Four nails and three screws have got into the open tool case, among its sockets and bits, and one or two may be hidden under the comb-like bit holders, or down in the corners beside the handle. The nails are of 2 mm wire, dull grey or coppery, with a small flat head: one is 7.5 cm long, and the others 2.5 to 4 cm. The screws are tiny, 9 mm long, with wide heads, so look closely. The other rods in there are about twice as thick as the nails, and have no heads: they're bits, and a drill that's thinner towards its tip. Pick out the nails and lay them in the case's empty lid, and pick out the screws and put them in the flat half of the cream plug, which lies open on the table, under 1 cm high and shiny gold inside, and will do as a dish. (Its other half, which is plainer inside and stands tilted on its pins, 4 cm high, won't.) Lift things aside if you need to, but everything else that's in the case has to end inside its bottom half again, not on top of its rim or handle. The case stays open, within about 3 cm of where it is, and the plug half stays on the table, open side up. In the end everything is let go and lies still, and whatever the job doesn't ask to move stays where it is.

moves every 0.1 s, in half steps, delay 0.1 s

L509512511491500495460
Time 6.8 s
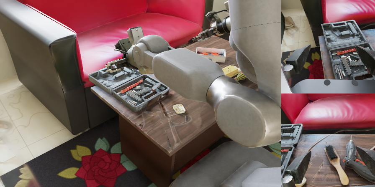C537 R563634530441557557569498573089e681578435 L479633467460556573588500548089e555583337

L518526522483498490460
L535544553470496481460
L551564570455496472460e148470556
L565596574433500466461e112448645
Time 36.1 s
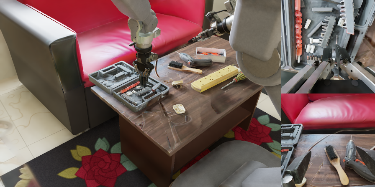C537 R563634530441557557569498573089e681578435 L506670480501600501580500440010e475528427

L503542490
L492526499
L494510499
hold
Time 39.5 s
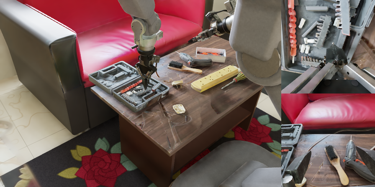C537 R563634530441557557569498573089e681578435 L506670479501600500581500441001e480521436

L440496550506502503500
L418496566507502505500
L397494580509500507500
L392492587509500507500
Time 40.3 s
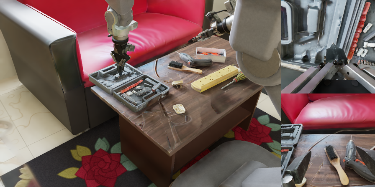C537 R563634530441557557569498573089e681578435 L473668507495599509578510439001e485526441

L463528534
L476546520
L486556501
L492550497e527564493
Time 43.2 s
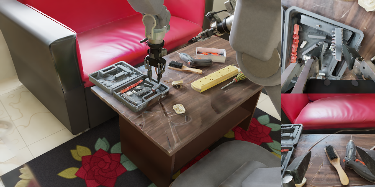C537 R563634530441557557569498573089e681578435 L518669490501600501587500451037e484527439

L501498494
L492500499
L494500499
L494500499
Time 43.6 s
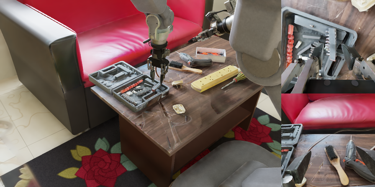C537 R563634530441557557569498573089e681578435 L519669489500600501586500450037e485525441

hold
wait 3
L498510500498494500500
L496522500498490500500
L500530500500494498500
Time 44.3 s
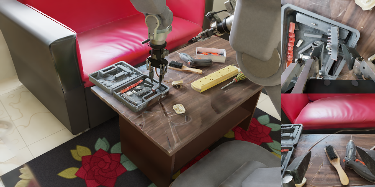C537 R563634530441557557569498573089e681578435 L517670489499600501588501453037e485526441

L506532499e520512516
L504520498500500500474e518502516
L500506498498500502474
L498500502500500500481
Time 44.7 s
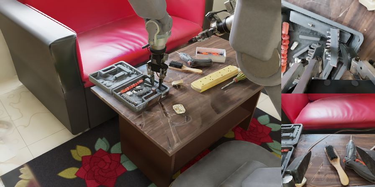C537 R563634530441557557569498573089e681578435 L518674489500600501589500454029e487528443

L500500502500500500487
L502500500500500500487
L500500500500500500487
L502492500
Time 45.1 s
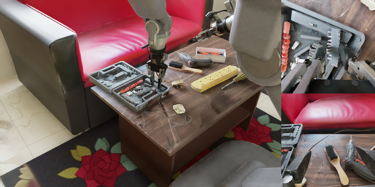C537 R563634530441557557569498573089e681578435 L518674489500600501589500454026e487528443

L502484500
L500478502
L500478504
L502486502e503480508
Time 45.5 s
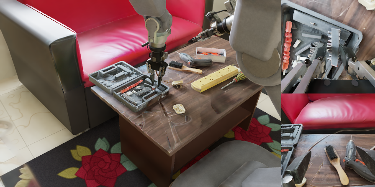C537 R563634530441557557569498573089e681578435 L518671489500600501589500454026e487526443

L502494500e505488510
hold
hold
hold
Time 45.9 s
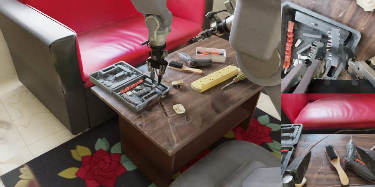C537 R563634530441557557569498573089e681578435 L518670489500600501589500454026e487523443

hold
L484500502502506500490
L468500505504514498490
L432500504506524495490
L406500509508532495490
L402500507508528497490
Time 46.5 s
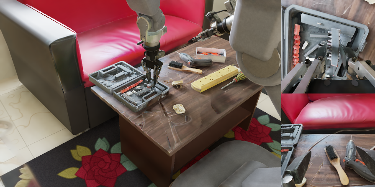C537 R563634530441557557569498573089e681578435 L508670491505600505579499439026e485521442

L418500506506524497490
L446512503504518498490e482518476
L458524504502510500490e483536473
L488534501
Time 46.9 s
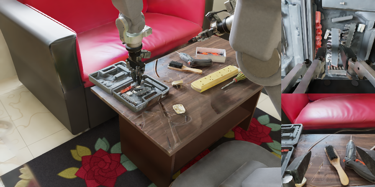C537 R563634530441557557569498573089e681578435 L495672492507600507569500428026e482521439

L502534502
L504520502502500498514
L504508502500500498507e497514492
L500502500500500500505
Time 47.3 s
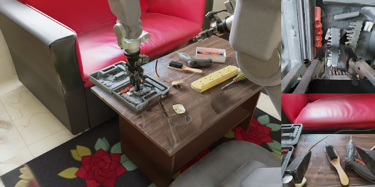C537 R563634530441557557569498573089e681578435 L495677492508599507569500428030e482526437

hold
L504502498
hold
hold
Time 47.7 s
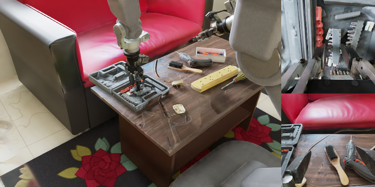C537 R563634530441557557569498573089e681578435 L495677492508599508569500428033e481527436

hold
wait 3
L498486500500494500500
L500472500498488500500
L503464508498466500500
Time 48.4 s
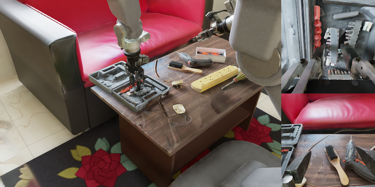C537 R563634530441557557569498573089e681578435 L496676491508599507572499430033e480527435

L507464513498446500500e477502470
L517472512496438498479e481516470
L530478515496434498479
L538488519496434498485
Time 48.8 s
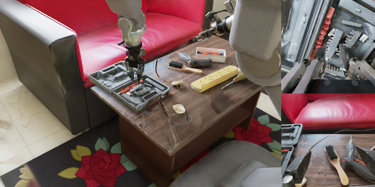C537 R563634530441557557569498573089e681578435 L497669493503600506595499470017e477528431

L542494520498434498495
L542498522496434498500e517528508
L544498524496434498500e522526518
L541498530496434500500
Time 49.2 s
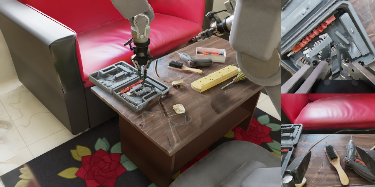C537 R563634530441557557569498573089e681578435 L505668496501600504598498520013e479535430

L538502524496434500500
L534504523496438500500
L530504519496442500500
L522512516498462500500e522548494
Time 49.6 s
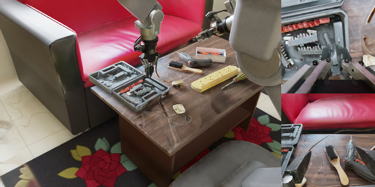C537 R563634530441557557569498573089e681578435 L512668500499600500579500562013e484541432

L517520512500482500500e521550490
L513516505500492498500
L507504505
L501498506
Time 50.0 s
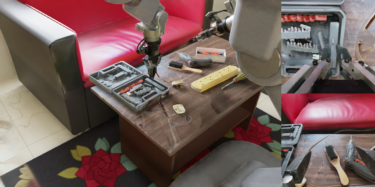C537 R563634530441557557569498573089e681578435 L514671501499600500574500567013e486547431

hold
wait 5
L500510500
L502520498
L503524494
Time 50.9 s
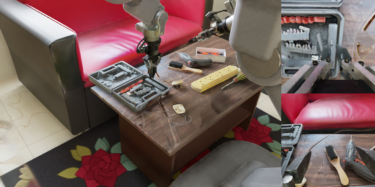C537 R563634530441557557569498573089e681578435 L514672502499600501574500567013e487548431

L501520492e509524489
L500514496e507522489
L502510496
L498508498
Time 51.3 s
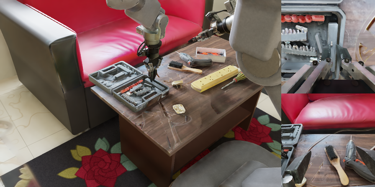C537 R563634530441557557569498573089e681578435 L515675501499600500574500567013e489551431

L500508498
L502506498500500500493
L502504498500500500493
L502504498
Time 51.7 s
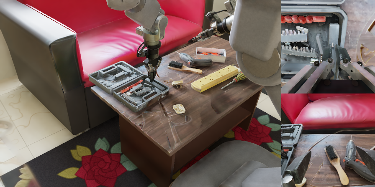C537 R563634530441557557569498573089e681578435 L514676501499600500574500567007e489551431

L502504498
L502504498
hold
L502496498
L502488498
L500480498
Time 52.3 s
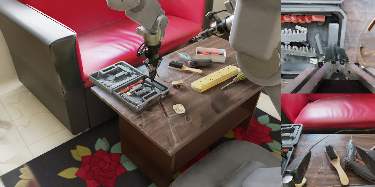C537 R563634530441557557569498573089e681578435 L515675501499600500574500567004e489551431

L494472503
L496474504
L498478502e491500489
L498488502e495504490
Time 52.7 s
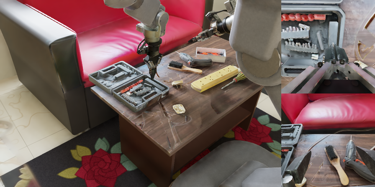C537 R563634530441557557569498573089e681578435 L515670501499600500574501567004e487550430

hold
hold
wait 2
L507498485
L515498472500498500500
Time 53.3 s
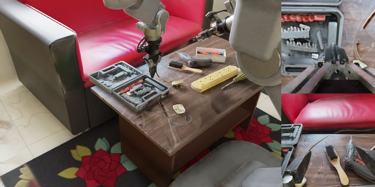C537 R563634530441557557569498573089e681578435 L515670501499600500574500568004e486550428

L535498444500496498500
L551498423
L565498401500498498500e477530430
L574496393500496498500e483536425
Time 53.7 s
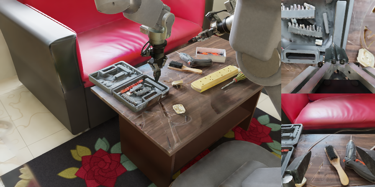C537 R563634530441557557569498573089e681578435 L520670490498600501571501570004e482552421

L582494390500494496500
L579492396500496498500
L569494403
L560496412498498498500
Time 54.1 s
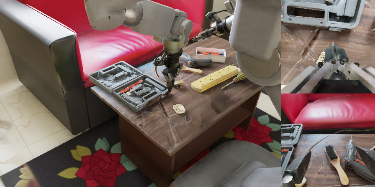C537 R563634530441557557569498573089e681578435 L535669467499600501568500573004e479557408

L544510436e503520466
L533524449e508522473
L519534468
L509538485
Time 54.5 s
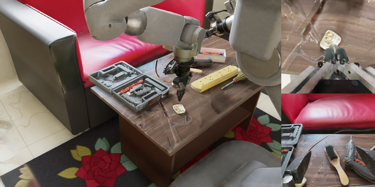C537 R563634530441557557569498573089e681578435 L542672457499600500567500574004e480561403

L500526496
L499510494
hold
hold
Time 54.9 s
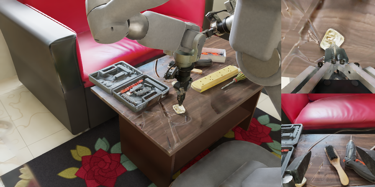C537 R563634530441557557569498573089e681578435 L542675457499600500567500574004e481563402

L506514495
L509528491
L507522491
L501510494
L500502500500498500508
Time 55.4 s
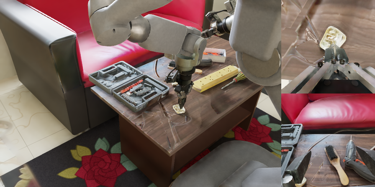C537 R563634530441557557569498573089e681578435 L543678456499600500567501574004e482564402

L502502500500498500508
L502500500500500500507
hold
hold
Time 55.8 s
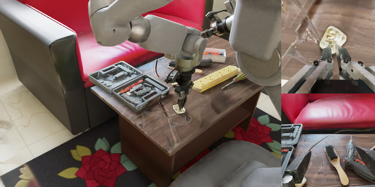C537 R563634530441557557569498573089e681578435 L543679455499600500567501574012e482564402

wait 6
L500482500500498498500
L500462500500496496500
L483450508501490494500
L469446513503484492500
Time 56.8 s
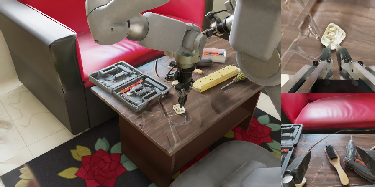C537 R563634530441557557569498573089e681578435 L543673455502600500565499576012e480561400

L441466516503482490500
L427484519503482490500
L394496522503476490500
L376498528503474488500
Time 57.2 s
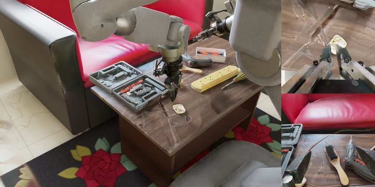C537 R563634530441557557569498573089e681578435 L531668458511599502554493584012e474556391

L364500529501474490500e485482445
L372500528501474490500e494494456
L403510519501476490500
L421518512501480492500
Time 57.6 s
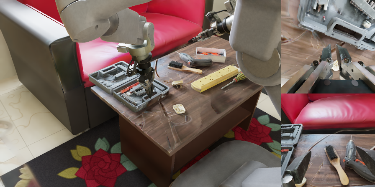C537 R563634530441557557569498573089e681578435 L507668463518598505539488591012e471553384

L456530506501490494500
L470540501
L492528499e516526498
L498512496e512518495
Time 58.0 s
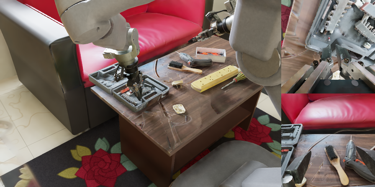C537 R563634530441557557569498573089e681578435 L501673464521598506535486593012e472553383

hold
hold
hold
L502506496498494500500
L505514491496488500500
